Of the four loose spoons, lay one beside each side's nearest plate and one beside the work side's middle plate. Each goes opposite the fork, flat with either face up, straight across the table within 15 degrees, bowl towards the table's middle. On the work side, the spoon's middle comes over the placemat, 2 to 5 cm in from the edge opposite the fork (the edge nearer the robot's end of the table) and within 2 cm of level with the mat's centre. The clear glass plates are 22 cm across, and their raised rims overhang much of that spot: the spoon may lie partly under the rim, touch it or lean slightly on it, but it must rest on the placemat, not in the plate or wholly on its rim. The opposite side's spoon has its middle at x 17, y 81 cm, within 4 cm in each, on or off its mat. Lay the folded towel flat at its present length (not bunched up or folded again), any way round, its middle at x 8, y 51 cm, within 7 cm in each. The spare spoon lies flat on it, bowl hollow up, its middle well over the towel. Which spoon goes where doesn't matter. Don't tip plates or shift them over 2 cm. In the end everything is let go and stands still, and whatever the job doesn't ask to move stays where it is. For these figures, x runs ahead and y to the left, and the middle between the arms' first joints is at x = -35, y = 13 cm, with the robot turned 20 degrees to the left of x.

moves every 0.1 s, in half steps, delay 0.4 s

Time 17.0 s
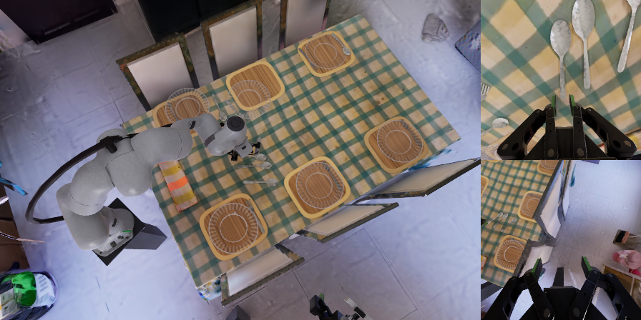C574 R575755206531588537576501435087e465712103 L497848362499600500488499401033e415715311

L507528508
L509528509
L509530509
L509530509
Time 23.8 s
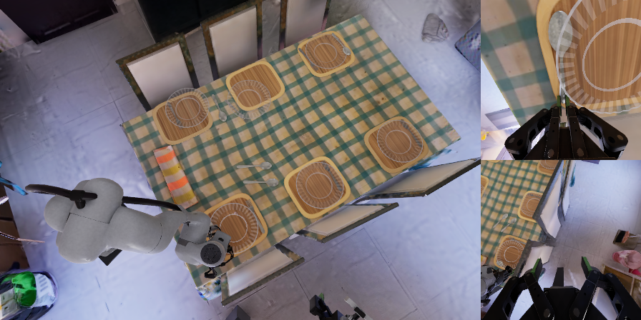C574 R575755206531588537576501435087e465712103 L477851244499600501594500534012e405699266

L496498498
L496498498
L496498498
L496498498
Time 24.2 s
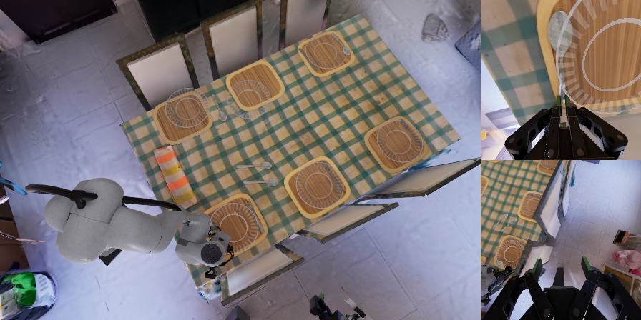C574 R575755206531588537576501435087e465712103 L477851244499600500594501535012e405699266

L496498498
L496498498
L496498498
L496498500
L496498500
L497498501
L497498501
L496498500500500500514
L494496499500500500508
L493480501500500500508
L495464502
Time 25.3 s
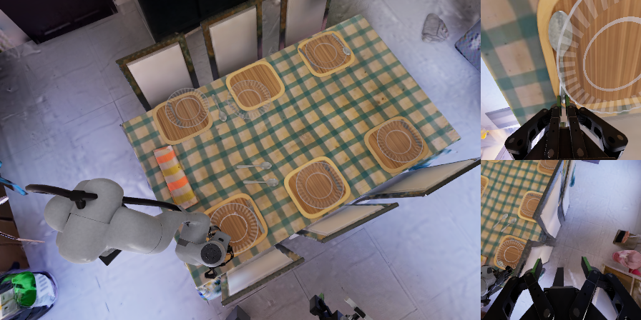C574 R575755206531588537576501435087e465712103 L477851244499600500594501535012e405699266

L504430524500514500500
L512402544501530498500
L527412582501554498500
L539434612501568498500
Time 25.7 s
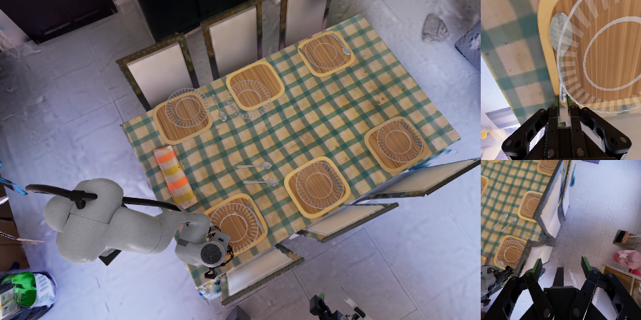C574 R575755206531588537576501435087e465712103 L477850244499600500594501535020e403698267

L545466631500578500505
L548490634499582502505
L555502629499584502507
L562506624499586502500
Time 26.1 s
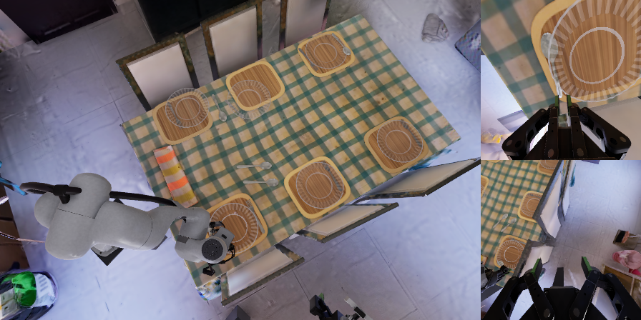C574 R575755206531588537576501435087e465712103 L480838252500600501599500512020e397694270

L569510620499586502500
L573514620501586503500
L575516621501586503500
L576516623501586503500
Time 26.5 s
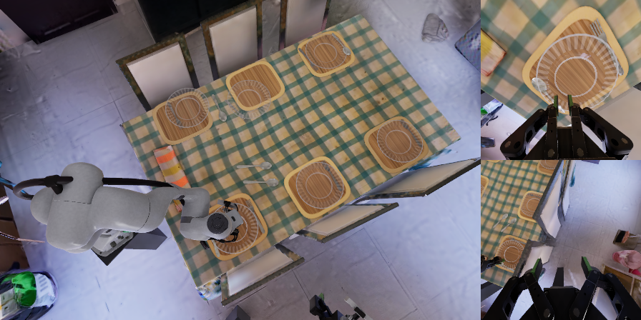C574 R575755206531588537576501435087e465712103 L485835273500600500595500469027e396694277

L576518628501588503505
L576518632502588501505
L577522635504588502507
L575528639504588502500
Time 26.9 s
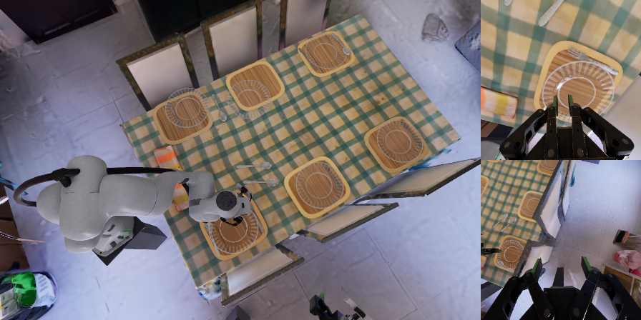C574 R575755206531588537576501435087e465712103 L492835290500600500572500430027e401696282

L574542636505586503500
L573554633504584502500
L561570608504566502500
L550582580504548502500
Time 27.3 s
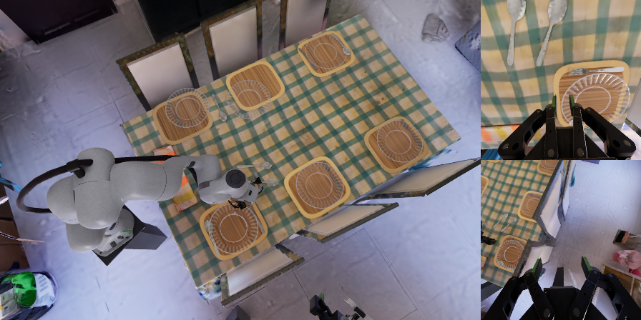C574 R575755206531588537576501435087e465712103 L500835308501600499534499406033e406701290

L536568549504526502500
L531548528504514502500
L528526520504508500500
L523512520505504498500
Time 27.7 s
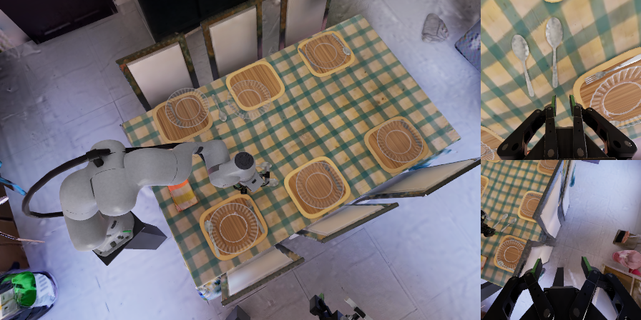C574 R575755206531588537576501435087e465712103 L506841324500600499498499400034e412707298

L518508522507504499500
L514510522507502499500
L513512520
L509512513
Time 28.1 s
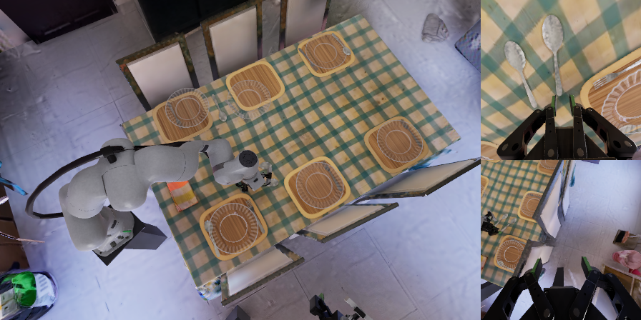C574 R575755206531588537576501435087e465712103 L508846325499600498493498400034e416711301

L508510506
L506506501
hold
hold
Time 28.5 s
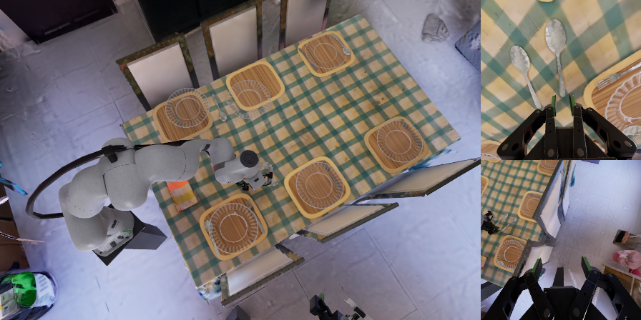C574 R575755206531588537576501435087e465712103 L509846327499600500490500400034e417712301

L498496499
L496496500
L496496500
L496496500
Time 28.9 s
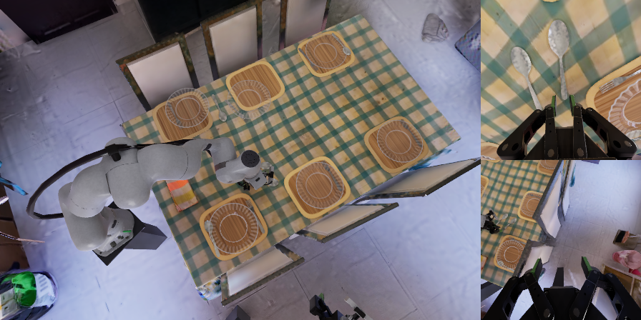C574 R575755206531588537576501435087e465712103 L511848328500600501492501400034e418714302

L496496500
L496496500
L496496500
L496496500
L496496500
L496496500
L496498500
L494498499
L494500499
L494500499
L494500499
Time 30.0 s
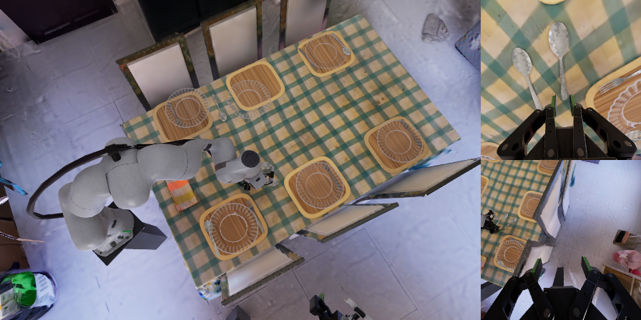C574 R575755206531588537576501435087e465712103 L511847328500600501492501400034e417713302

L496500500
hold
hold
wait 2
L502506496500496500500
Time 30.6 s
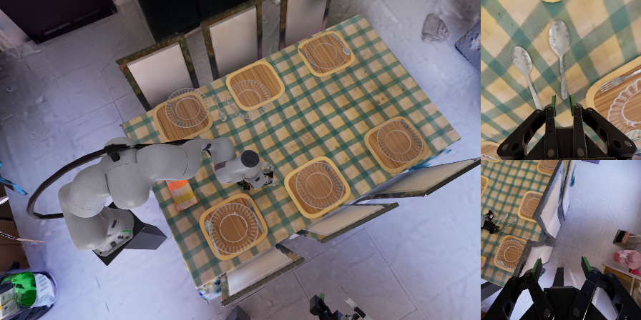C574 R575755206531588537576501435087e465712103 L510847328500600501492501400034e417713302

L501512494500492500500
L501514494500490500500
L503520495498492499500
L505522498498494499500
L507524499
L509528500
L512532499
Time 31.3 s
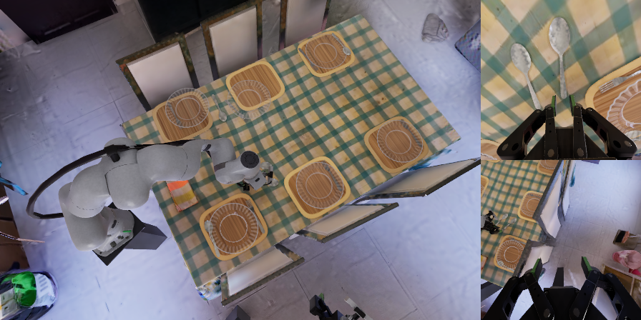C574 R575755206531588537576501435087e465712103 L509848327499600501495501400034e417713302

L512534499
L512534499
L513534500
L513532500
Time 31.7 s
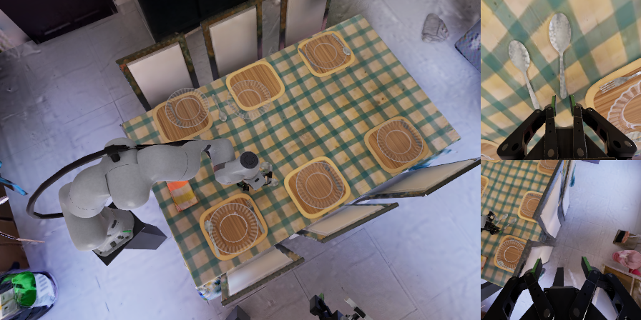C574 R575755206531588537576501435087e465712103 L509849327499600501496501400034e418713302

L513532500
L515532501
L500500500500500500500
hold
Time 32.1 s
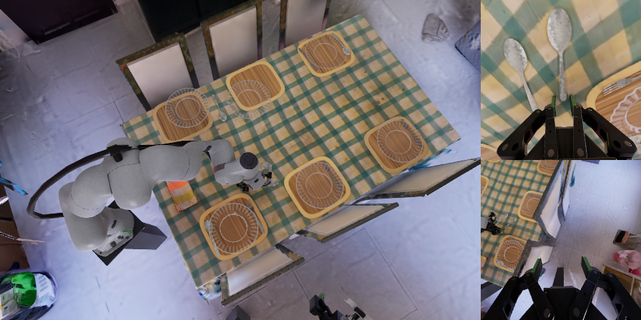C574 R575755206531588537576501435087e465712103 L508852327499600501496501400034e418715302

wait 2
L500500500500500500466
L500498500500500500466
L500498500500500500468
L500500500500500500483
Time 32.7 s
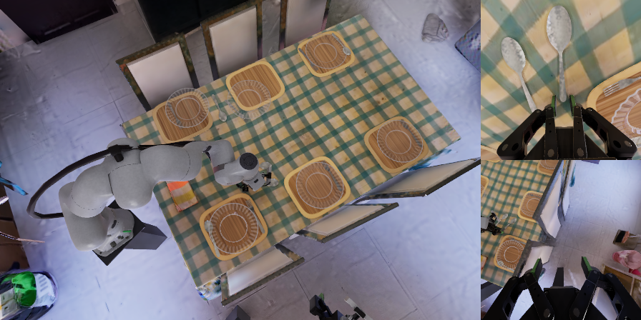C574 R575755206531588537576501435087e465712103 L508852327499600501496501400034e419715302

L500500500500500500488
L500500500500500500488
L500486500500500500488
L500472500
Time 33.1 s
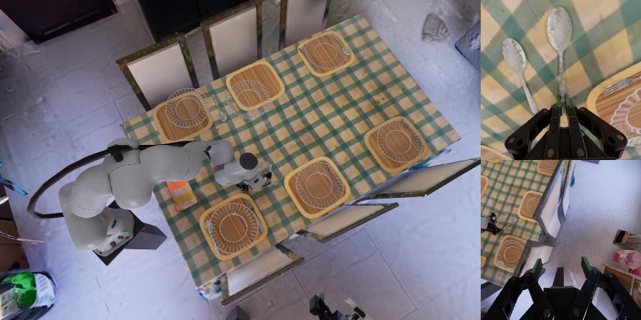C574 R575755206531588537576501435087e465712103 L508852327499600501496501400012e418714302

L510434494497488501490
L518402486495476502490
L541404471490452502490
L564420455485434499490
L583454444482424496490
L591486442480418495490
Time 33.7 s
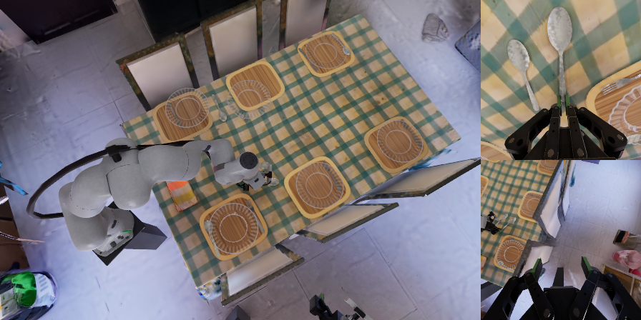C574 R575755206531588537576501435087e465712103 L509847328499600502500502400012e417713301

L593506445480416495490
L597516451478416494490
L600518455479416492490
L604516455480414490490
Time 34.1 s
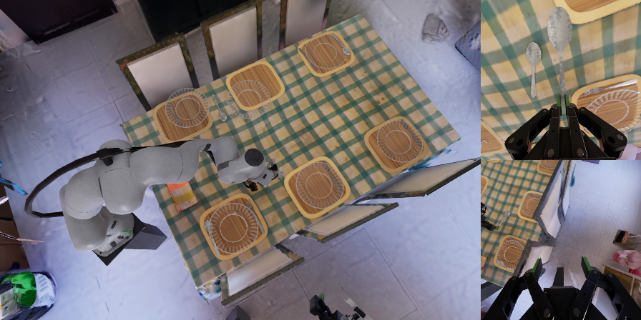C574 R575755206531588537576501435087e465712103 L516835321501600497534497406012e416710298

L608514457484414488490
L609512455485414486490
L607512454487416485490
L607512454488416483490
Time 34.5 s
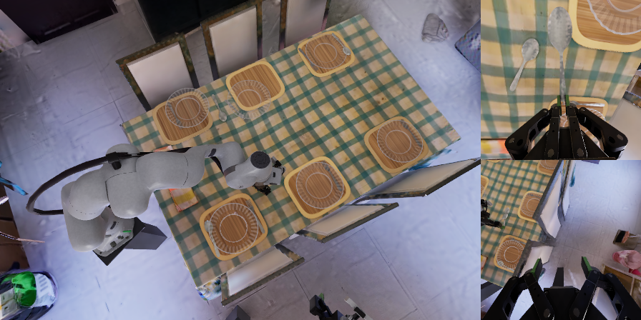C574 R575755206531588537576501435087e465712103 L526835314507599492570489429012e420713295

L604512455491416482490
L606512456491414482490
L606512456493414483490
L609512455494416481490
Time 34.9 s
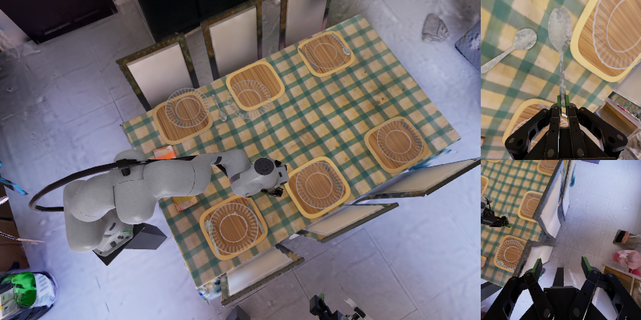C574 R575755206531588537576501435087e465712103 L538835307517598493592482465012e424717290

L614514453496416480490
L617514450498416481490
L634526443501428485490
L649536435502442487490
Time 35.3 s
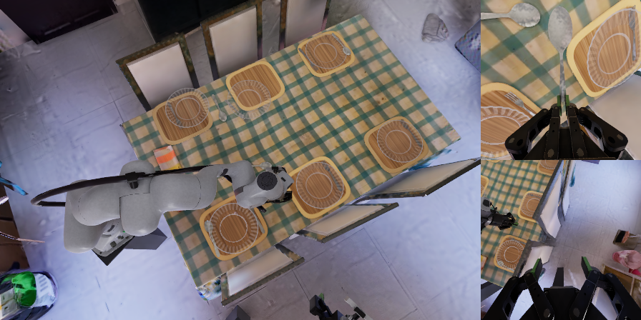C574 R575755206531588537576501435087e465712103 L549835301526597501596474508012e428721282

L633570451502466492490
L610602471501484494490
L586604497
L568588515499502497490
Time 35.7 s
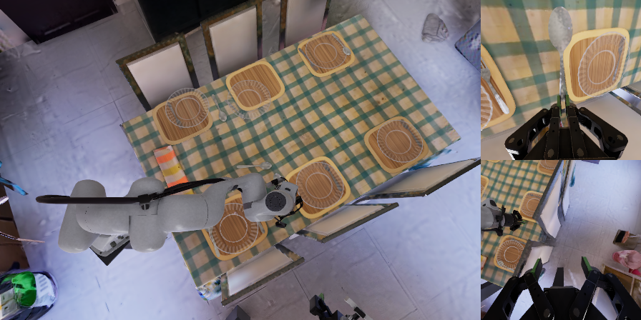C574 R575755206531588537576501435087e465712103 L563834293531594513583467544012e434732272

L559556520
L555530515496504500490
L540516504494504499490
L531512495494504499490e507574528
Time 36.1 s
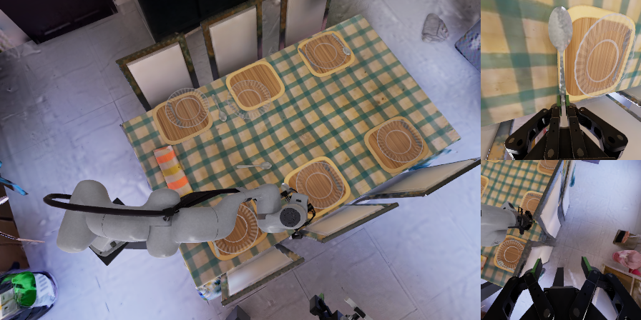C574 R575755206531588537576501435087e465712103 L575846289531593517580464548012e441749270

L520516490494504499490
L512518488494504499490
L509518491496504500490
L506518492496504500490
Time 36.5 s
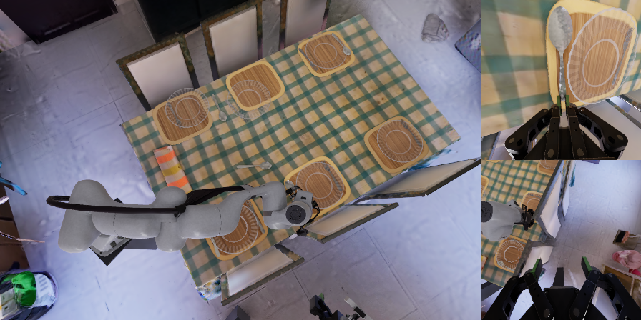C574 R575755206531588537576501435087e465712103 L580847293532593518580464548012e443761273

L506516492496504500490
L511510492496504498490
L512498493497504496490
L512490493
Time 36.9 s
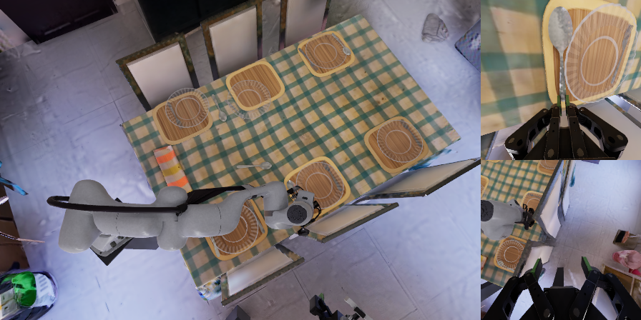C574 R575755206531588537576501435087e465712103 L580848292531593517580464548012e443764274

L508490493
L503490493
L502490496
L501490498
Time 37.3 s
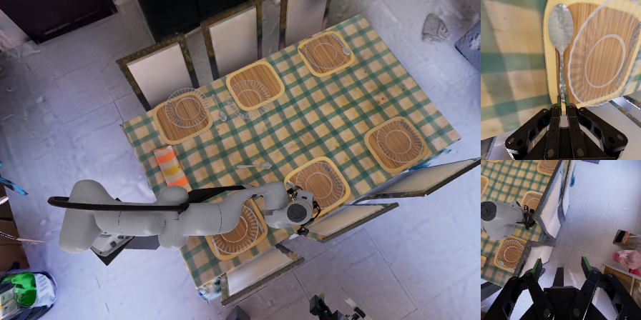C574 R575755206531588537576501435087e465712103 L581851292532594516580465548012e443767275

L500492500
L497492501
L497494501
L497494501
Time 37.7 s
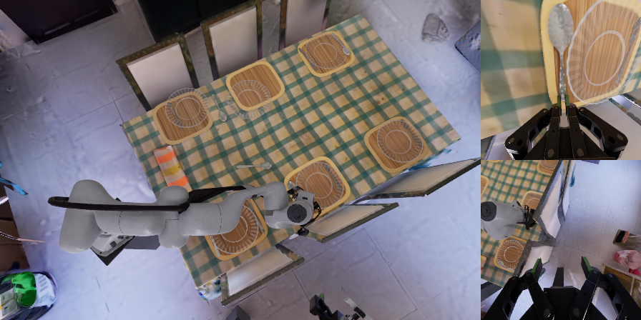C574 R575755206531588537576501435087e465712103 L582850291532593515581465548012e443768276

L496494503
L496494503
L496496503
L496498503
L496500503
L495500502
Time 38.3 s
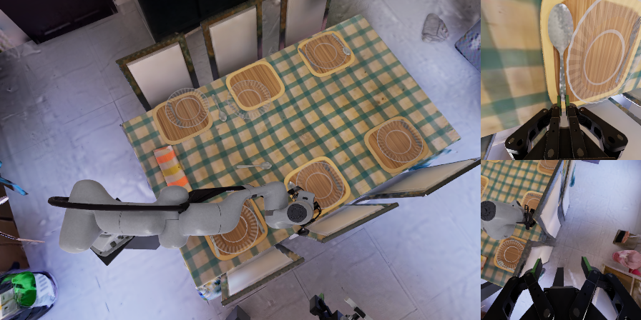C574 R575755206531588537576501435087e465712103 L582850291533593514580465548012e443767276

L496500500
hold
hold
hold
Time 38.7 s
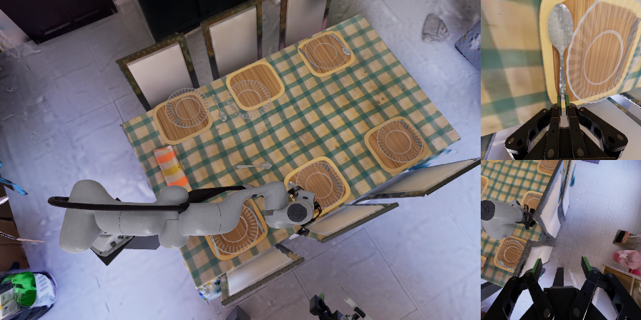C574 R575755206531588537576501435087e465712103 L582849291533593515580464548012e443767275

hold
hold
hold
L508500502
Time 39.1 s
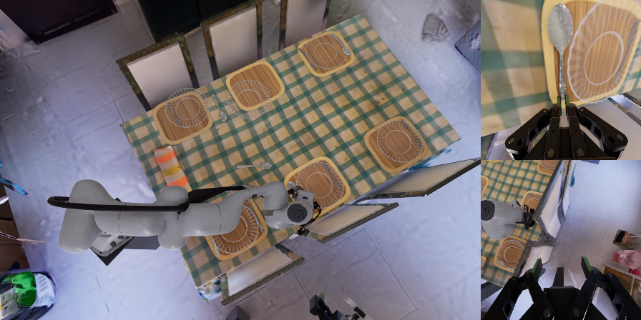C574 R575755206531588537576501435087e465712103 L581849291532594515581465548012e443766275

L512500503
L512500503
L512500503
L512502503501500498514
L511502505499500497508
L511486501500502496508
L508464493e499468493
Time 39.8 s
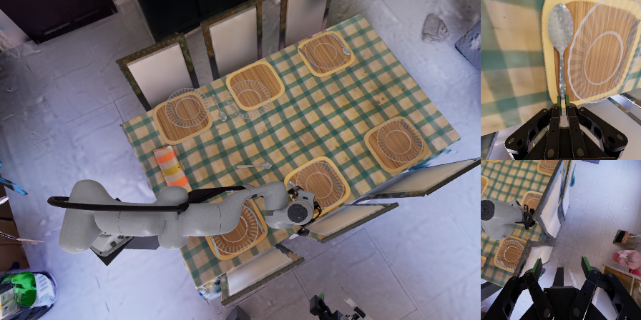C574 R575755206531588537576501435087e465712103 L581848291532594515581465548012e443766275

L485436490499512497500
L481434489499514497500
L453408491496524503500
L426416506495544506500
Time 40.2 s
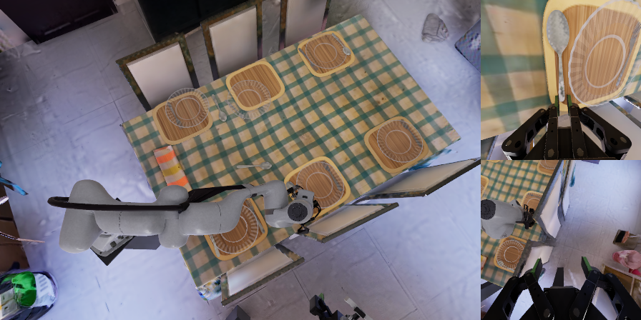C574 R575755206531588537576501435087e465712103 L580850293530594515581466548020e443765276

L403428522492562512500
L389448537491576514504
L383462543491580514500
L388468543492582512506
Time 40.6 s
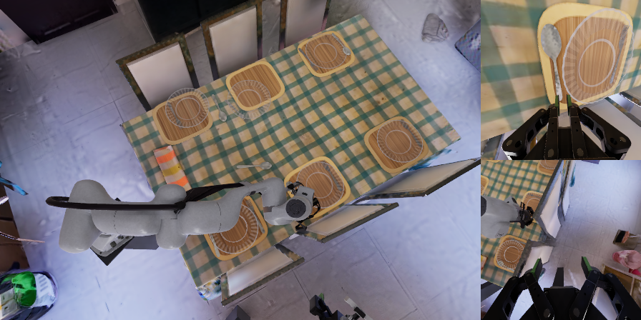C574 R575755206531588537576501435087e465712103 L578843296531594514586466539020e442754277

L394472540495584511500
L399472538497584510500
L401470539500584509500
L404468542503584508500
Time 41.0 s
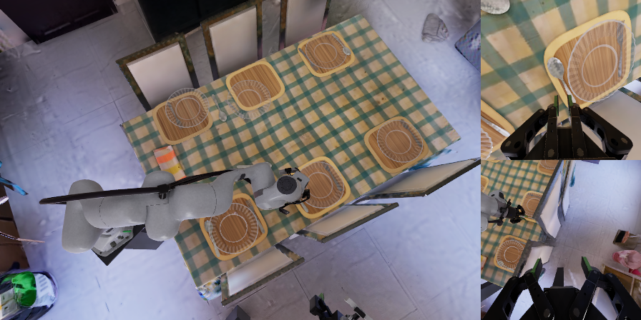C574 R575755206531588537576501435087e465712103 L562840308525597501597475504024e437738285

L405466545505586509500
L407466550509586509505
L407466555512586508505
L408468557513586506507
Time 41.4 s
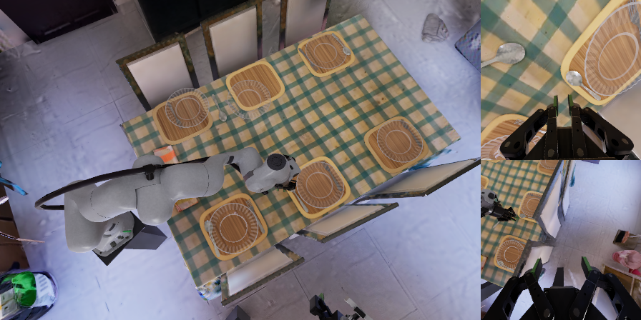C574 R575755206531588537576501435087e465712103 L547841318516598491592481465026e431729295

L408470557515586505500
L407476559516586503500
L407480559517586502500
L410494557515586501500
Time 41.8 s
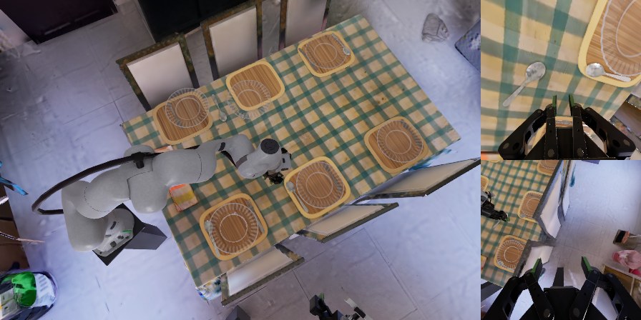C574 R575755206531588537576501435087e465712103 L533841329506599489570487429030e426725301

L415504556516582499500
L441518540513564495500
L463528522512548494500
L488512503510530494500
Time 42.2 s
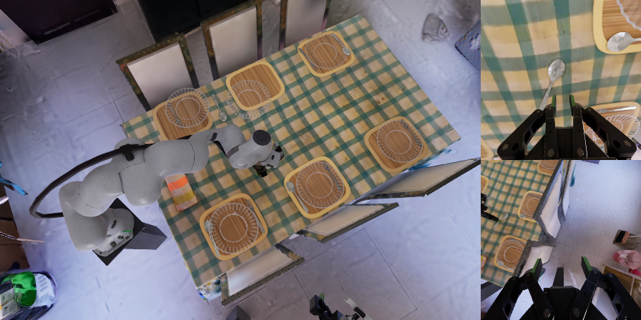C574 R575755206531588537576501435087e465712103 L518842341499600493535494406033e422721306

L506496492508518493500
L518482491508512493500
L521476493508510493500
L521476494507508495500
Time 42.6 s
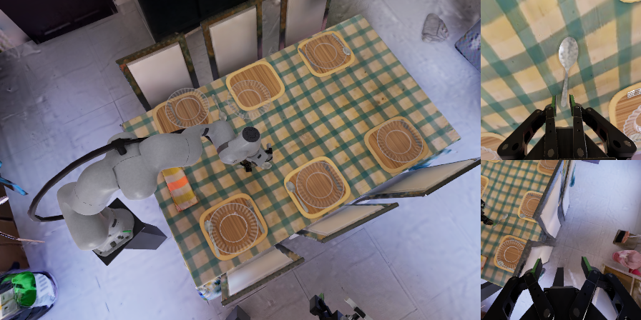C574 R575755206531588537576501435087e465712103 L507849348497600497510497401033e419719309

L519476494505508494500
L514478494504506495500
L508480497
L500488500
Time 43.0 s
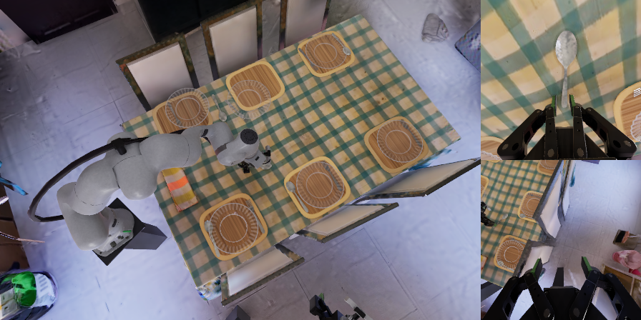C574 R575755206531588537576501435087e465712103 L508850348497600498507498400033e419719309

L496496500
L496502500
L496504498
L500504500
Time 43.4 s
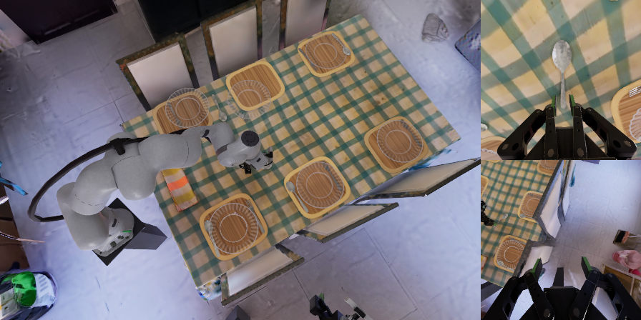C574 R575755206531588537576501435087e465712103 L510847347499600500504500400033e418718309

hold
hold
hold
hold
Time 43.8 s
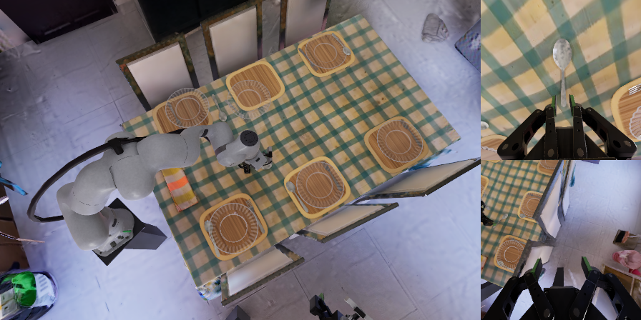C574 R575755206531588537576501435087e465712103 L509847347499600500504500400033e417717309

hold
hold
hold
hold
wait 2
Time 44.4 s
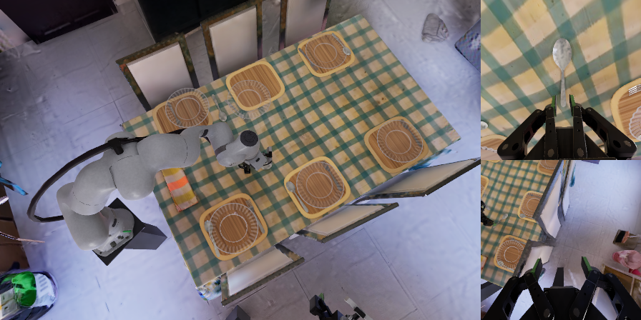C574 R575755206531588537576501435087e465712103 L509847347499600500505500400033e417717309

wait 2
L504506502
L504512502500504500500
L505516503
L505522503
L505526503
L505526503
L505526503
L505526503
L505526503
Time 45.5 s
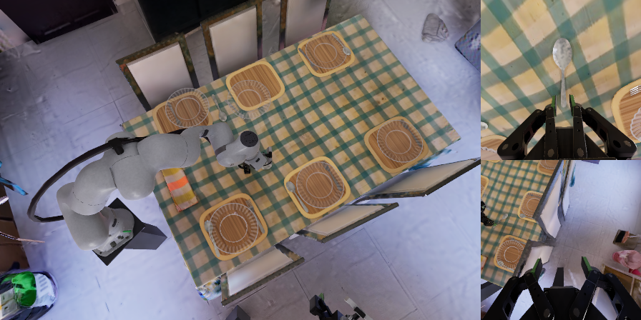C574 R575755206531588537576501435087e465712103 L509848347499600500504500400033e418718309

L507526503
L506526505
L506526505
L506526505
